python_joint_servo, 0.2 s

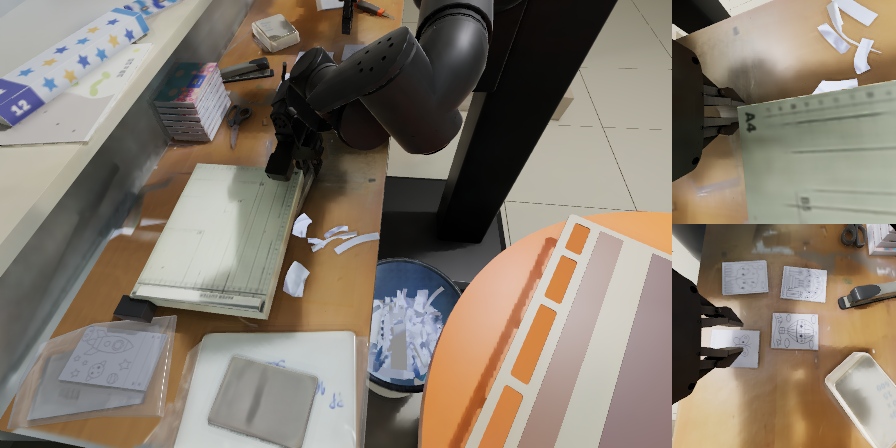R joints 69 -94 -47 -142 -143 28 -61, 243 -236 97, 10 11 -99, 1 -99 -11, 34. L joints -47 83 -79 -138 179 -45 57, 265 297 21, -5 -13 -99, 99 -13 -3, 17. Camera 76 841 620, 14 -54 -83, -99 -15 -7
right.servo_j([1.209, -1.633, -0.825, -2.484, -2.494, 0.485, -1.064])
right.gripper.move(0.034)
left.servo_j([-0.822, 1.450, -1.372, -2.412, 3.130, -0.786, 0.995])
left.gripper.move(0.017)

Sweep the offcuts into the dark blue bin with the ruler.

left.servo_j([-0.501, 1.473, -1.063, -2.427, 3.130, -0.823, 0.989])
left.gripper.move(0.011)
